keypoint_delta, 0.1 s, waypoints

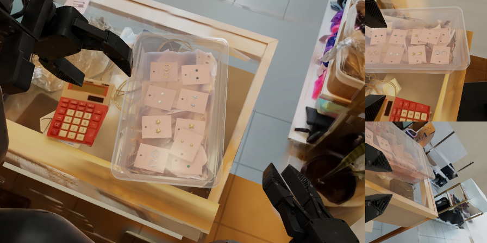R 172 612 195, -30 34 89, 87 49 11, 37. L -125 575 359, 46 89 -5, -88 46 10, 103. Camera 731, 1 90 43, 100 -1 0

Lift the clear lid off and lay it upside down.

R476512485511484509497491503 L499501500501500499501498501
